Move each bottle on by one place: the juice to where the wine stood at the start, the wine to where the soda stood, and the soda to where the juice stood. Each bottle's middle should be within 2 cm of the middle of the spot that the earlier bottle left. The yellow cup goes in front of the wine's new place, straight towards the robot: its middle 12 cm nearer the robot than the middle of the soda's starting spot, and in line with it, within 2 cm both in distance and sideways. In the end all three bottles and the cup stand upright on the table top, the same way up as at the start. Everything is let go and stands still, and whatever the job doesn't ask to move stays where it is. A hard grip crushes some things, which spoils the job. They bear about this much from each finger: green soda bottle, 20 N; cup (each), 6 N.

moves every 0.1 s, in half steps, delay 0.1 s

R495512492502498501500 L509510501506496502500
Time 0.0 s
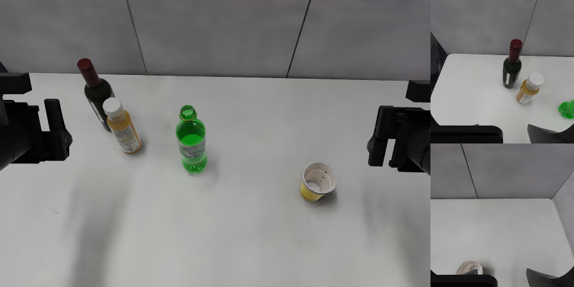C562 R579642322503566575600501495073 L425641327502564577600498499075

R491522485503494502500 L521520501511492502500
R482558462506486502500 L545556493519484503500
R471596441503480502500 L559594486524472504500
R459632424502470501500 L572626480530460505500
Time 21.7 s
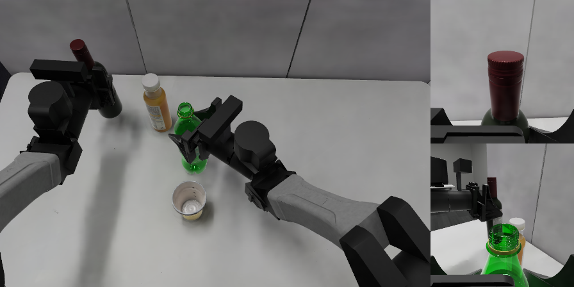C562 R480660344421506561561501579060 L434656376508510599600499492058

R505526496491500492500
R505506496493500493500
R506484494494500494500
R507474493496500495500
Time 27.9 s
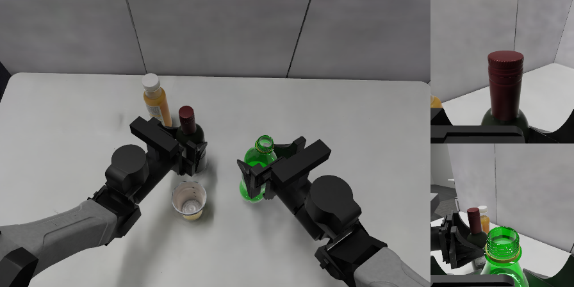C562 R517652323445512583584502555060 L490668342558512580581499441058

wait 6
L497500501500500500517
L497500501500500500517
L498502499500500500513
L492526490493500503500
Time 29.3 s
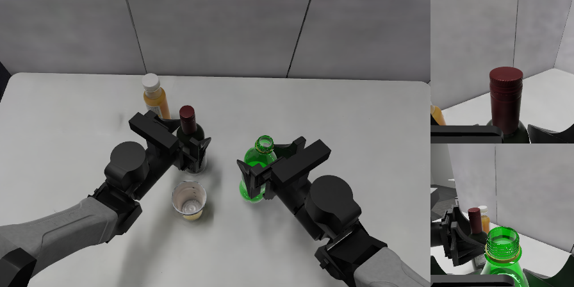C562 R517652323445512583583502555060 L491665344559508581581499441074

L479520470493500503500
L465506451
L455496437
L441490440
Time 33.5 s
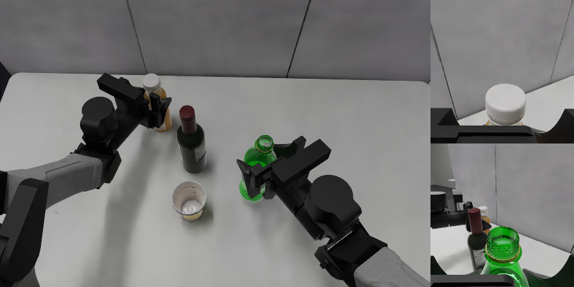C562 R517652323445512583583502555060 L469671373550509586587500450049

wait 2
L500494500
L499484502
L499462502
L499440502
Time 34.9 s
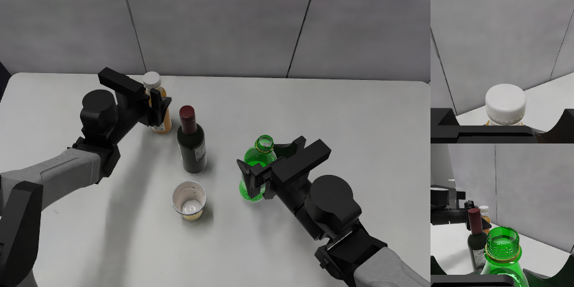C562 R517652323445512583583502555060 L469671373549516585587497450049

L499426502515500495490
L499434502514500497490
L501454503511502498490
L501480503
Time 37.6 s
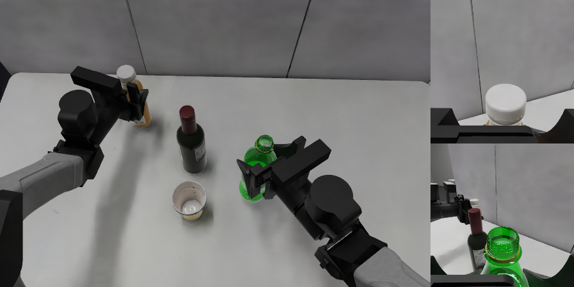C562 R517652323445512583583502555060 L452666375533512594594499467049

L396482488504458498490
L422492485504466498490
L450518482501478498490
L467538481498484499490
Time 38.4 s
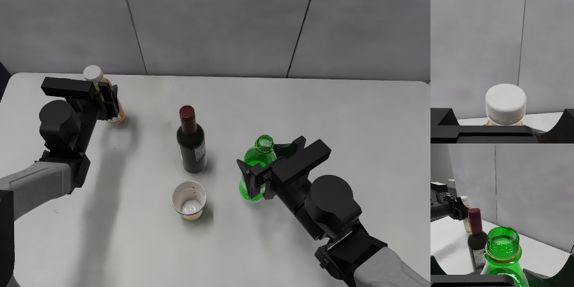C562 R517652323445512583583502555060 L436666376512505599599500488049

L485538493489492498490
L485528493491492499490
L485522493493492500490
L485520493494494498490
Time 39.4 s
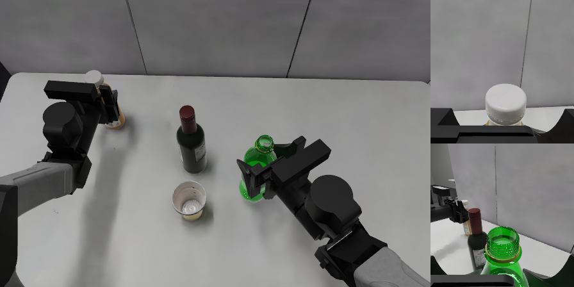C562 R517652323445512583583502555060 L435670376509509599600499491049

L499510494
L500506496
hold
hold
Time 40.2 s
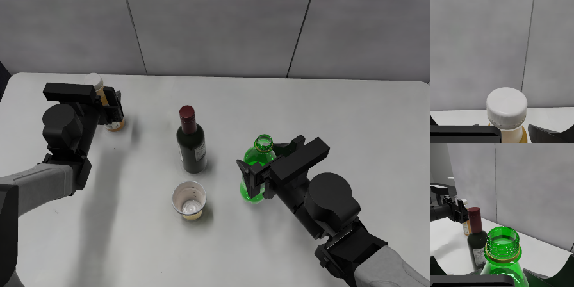C562 R516652324446515582584502555060 L434670375508508599600499492075

R443386482508508505500 L500506438
R432362480510512506500 L496494417
R417364485509518508500 L484476411500498500500
R410382492506522506500 L471470412497494501500
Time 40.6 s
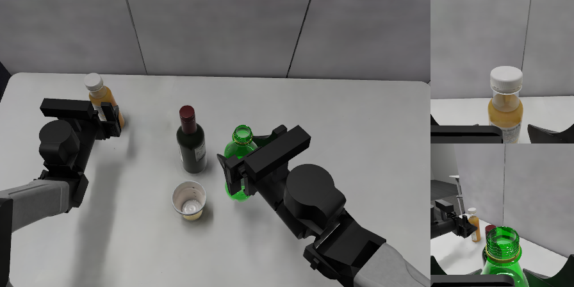C562 R505636320445515582583500555060 L433673365508511599600499492075

R400430507501524503500 L433464416490484501500
R398474518496524500500 L402462416486474500500
R393512533495524497500 L378456419486466500500
R389528543495522497500 L371454419487462499500
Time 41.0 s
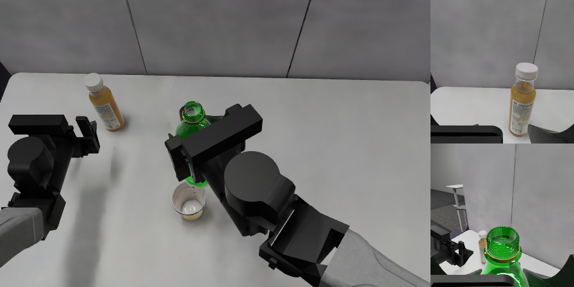C562 R486620320450510586586501551060 L421667351498518598600499503075

R390546556495518497500 L381464426488466500500
R393556562497516498500 L392472431489468498500
R401570572497512501500 L424482449492478497500
R406578575497508501500 L449484465496486500500
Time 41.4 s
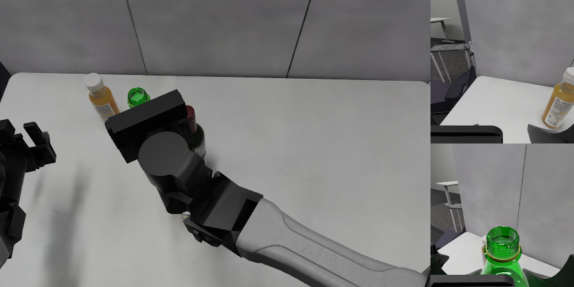C562 R467626331456512589590500545060 L399661339477525594597499524075

R413584580 L479486484
R419586586497502501500 L496490495
R433582593499500502500 L506492499
R444578595499498502500 L506492499
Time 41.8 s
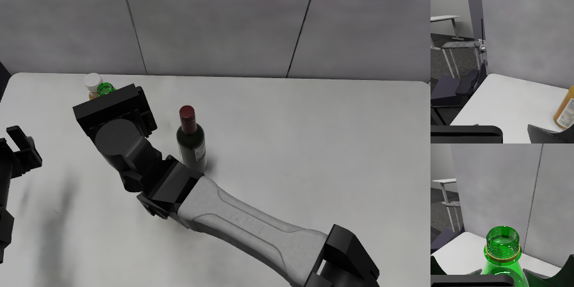C562 R450640344457513589590500543060 L394661336472526592596499529075

R458570576 L506492499
R464564555498494499500 L506492499
R474562526498494499500 L503490502
R480562509498494499500 L502490504
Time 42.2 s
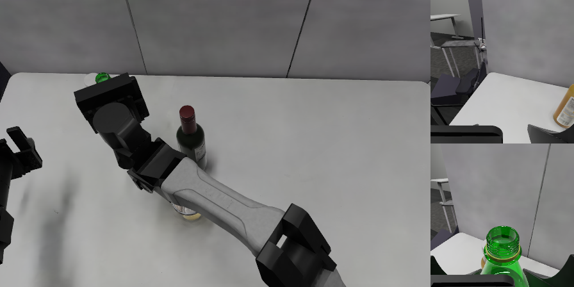C562 R445651357457513590590501543060 L394661335472527592596499529075

R488556500 L501490503
R495558497 L502490504
R494560498495498492500 L501490503
R492566502492498490500 L501494503
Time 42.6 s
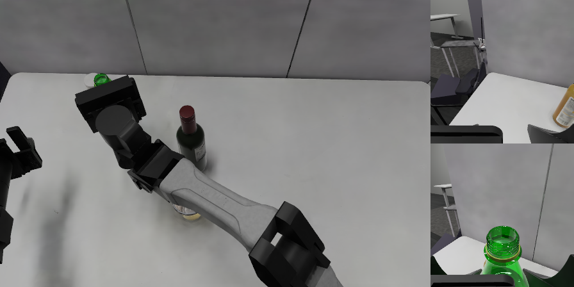C562 R442652358456509589590503544060 L395660335472527592596499529075

R493562503494498491500
R494550501495498492500
R496530500
R497518501
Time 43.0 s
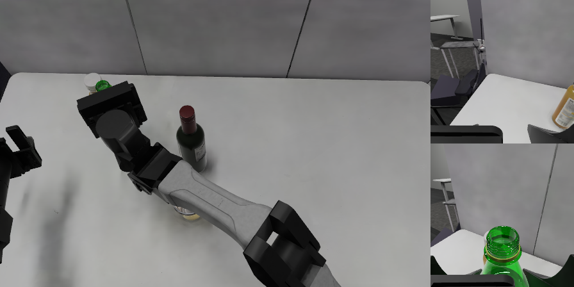C562 R442658358456513589589501545060 L395660336473526593596499528075

R497516501
R497516501
R497514501
R497514501
R500508500
hold
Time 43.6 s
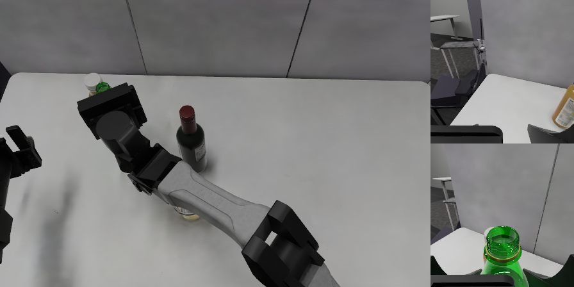C562 R442660359455514588589501545060 L395660336473526593596499528075

hold
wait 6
R500498500500500500514
R500498500500500500514
R501500498500500500509
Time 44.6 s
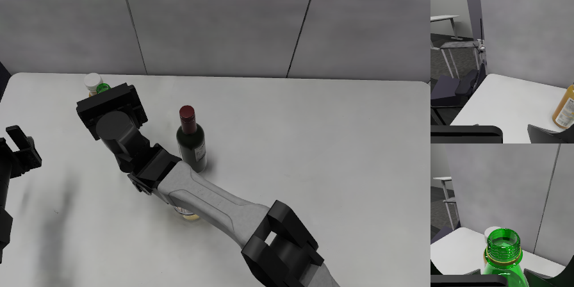C562 R441659359455513588589501545070 L395660336473526593596499528075

R504516498
R504520498
R504520498
R510520485
R516520472
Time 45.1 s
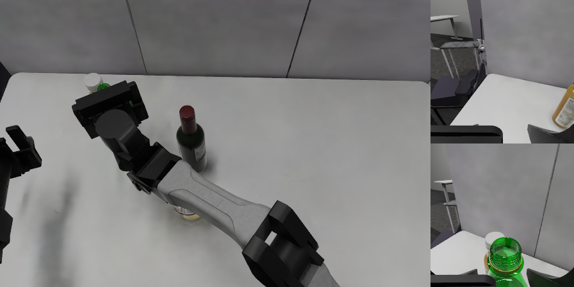C562 R441658359455512589589501545075 L395660336473526593596499528075

R527514446
R536502426
R549488394497502501500
R554482368496502500500
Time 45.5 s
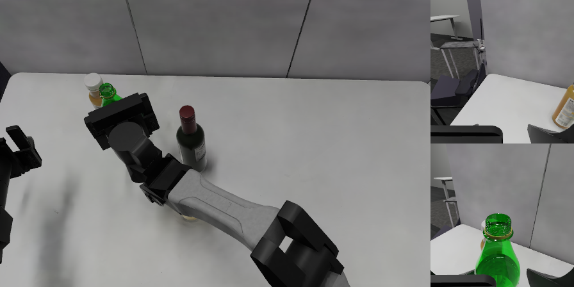C562 R448661352455513588589500546075 L395660336473526593596499528075

R571470365492502497500
R584462373489502498500
R607456400488498497500
R625460421485494497500
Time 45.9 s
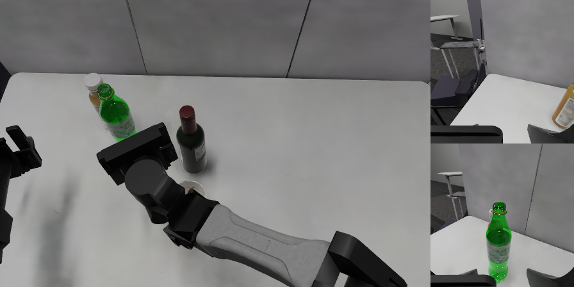C562 R461654330453518587588499548075 L395660336473526593596499528075

R635474446485484497500
R639490466485476497500
R632510487486472496500
R614524490487466494500
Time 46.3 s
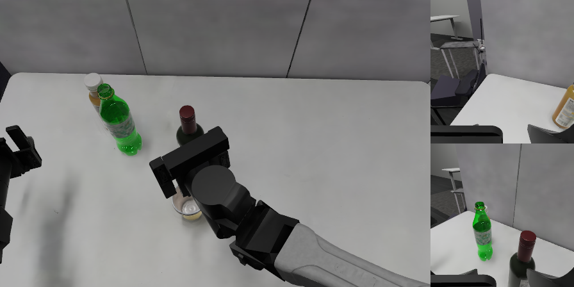C562 R486645322450522584586501551075 L395660336473526593596499528075

R571532486490466494500
R541536484491468492500
R509536482493476493500
R496536483493482493500
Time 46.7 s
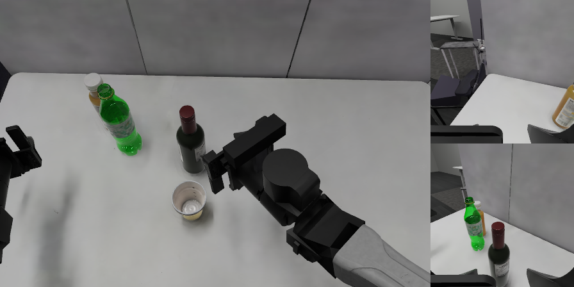C562 R501644323441524577580502560075 L395660336473526593596499528075

R493532486493488493500
R497530491493494496500
R499528494493496496500
R500528496493498496500
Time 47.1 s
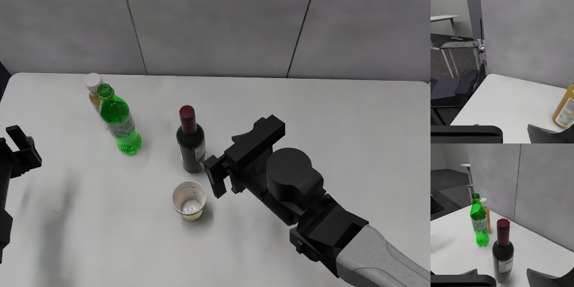C562 R500645321438526574577501564075 L395660336473526593596499528075

R501522498495498497500
R500520500
R500516500
R499514502
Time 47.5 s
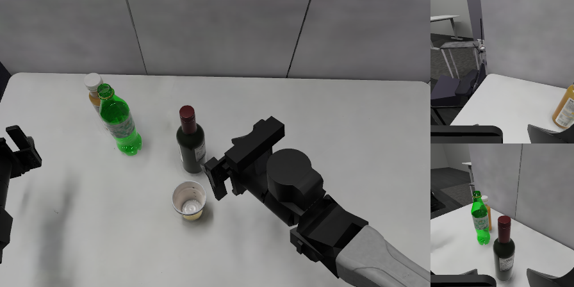C562 R500646321437527573576502565075 L395660336473526593596499528075

R499512502
R499512502
R499508502
R500506500
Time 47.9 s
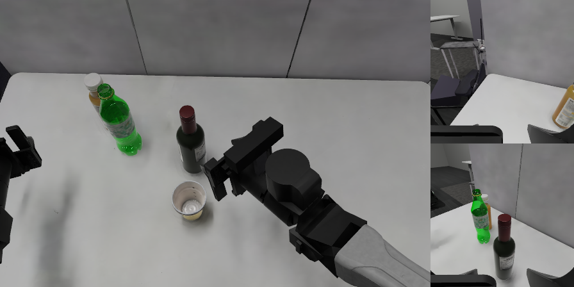C562 R500648321437528572576502565075 L395660336473526593596499528075

R502502501
hold
hold
hold
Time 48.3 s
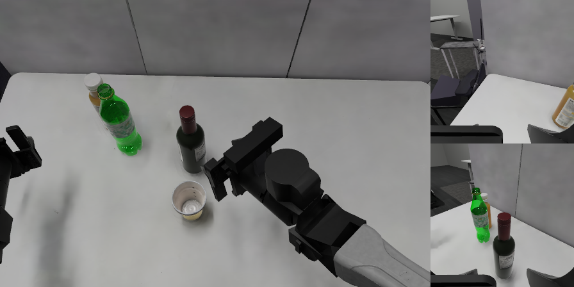C562 R500648321437529572576502565075 L395660336473526593596499528075

hold
hold
hold
hold
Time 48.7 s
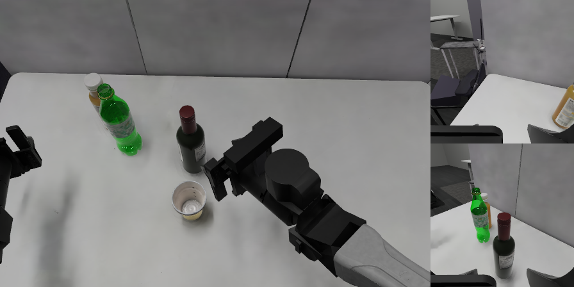C562 R501648321437529572576502565075 L395660336473526593596499528075

hold
hold
hold
hold
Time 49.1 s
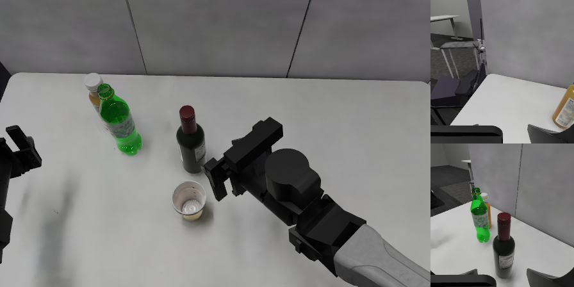C562 R501648321437529572576502565075 L395660336473526593596499528075

hold
hold
hold
hold
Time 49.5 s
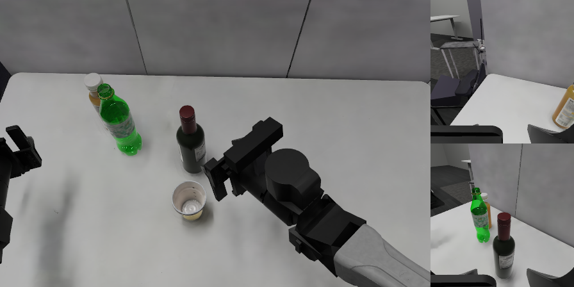C562 R501648321437529572576502565075 L395660336473526593596499528075

done
